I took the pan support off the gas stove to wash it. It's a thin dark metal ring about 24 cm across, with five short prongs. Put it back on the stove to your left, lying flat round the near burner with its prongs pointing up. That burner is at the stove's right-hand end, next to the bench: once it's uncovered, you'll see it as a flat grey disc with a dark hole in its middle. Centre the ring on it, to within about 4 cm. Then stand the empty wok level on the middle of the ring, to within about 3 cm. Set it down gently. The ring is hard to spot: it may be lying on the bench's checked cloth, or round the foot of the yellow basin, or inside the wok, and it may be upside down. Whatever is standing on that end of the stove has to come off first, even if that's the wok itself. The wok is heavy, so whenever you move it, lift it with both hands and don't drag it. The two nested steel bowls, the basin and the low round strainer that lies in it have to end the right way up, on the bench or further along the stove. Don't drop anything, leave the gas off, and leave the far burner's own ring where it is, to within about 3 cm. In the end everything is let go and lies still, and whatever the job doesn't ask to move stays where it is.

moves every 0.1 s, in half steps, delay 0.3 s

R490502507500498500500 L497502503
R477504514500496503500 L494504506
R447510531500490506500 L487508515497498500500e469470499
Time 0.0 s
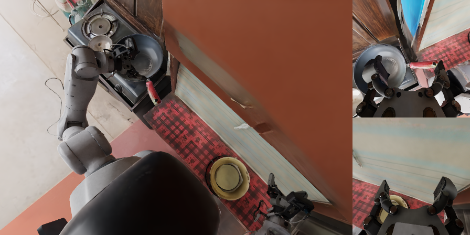C576 R611676230550523584586502448121e524698137 L462674352575560528536500407121e381680280

R424514545500486508500 L483510522494496500500e459458501
R404518559500480511492 L470522529490494504490
R390520567498478513492 L467524535490494501490
R384522570498478513491 L462524544490494501486e476462512
R383520568500478514495 L459526550487492501491e473452518
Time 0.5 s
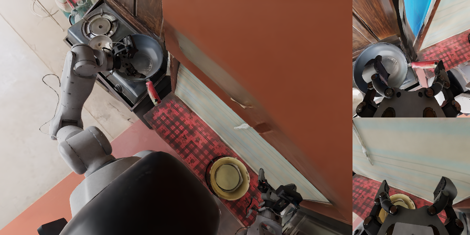C576 R600678237542525587589505455120e521699138 L459675356575561528537497407119e377675281

R384520570500478514494 L451532553487492504487
R384520570500476511495 L452532554487492501491
R384518573501476510493 L454532556487492501487
R385516574501478510495 L455528557490490501491e494464528
R385514574503478509494 L458528557492488500486e494466525
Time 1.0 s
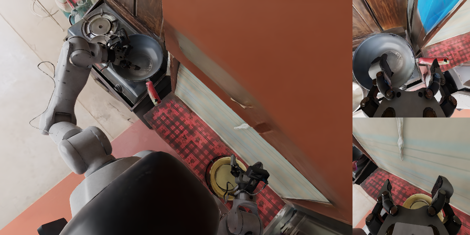C576 R574683253524530592595515471110e517701140 L450681366573563526542489410101e373668284

R387516575503478509500 L455532554491488503490
R388516577503478506493 L455532554494488503486
R389514578504478504495 L456528558499488501491
R389514578506478503493 L458528560499486501487
R389516581506478500495 L458528560500484503491
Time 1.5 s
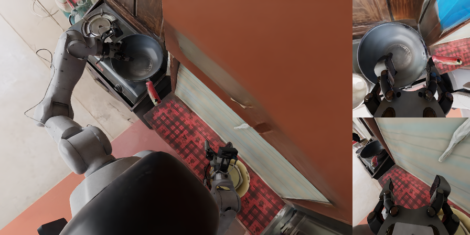C576 R542689273501531595597522492100e514704149 L438689382570566528551481416079e373661291

R389516581507478499494 L459526559503482503486
R392514581509480497500 L459528559506482503490
R394516583509480495494 L461528560507480504486
R392516584509478495495 L462526561508480503490
R394516585510480493493 L465524559508480503487
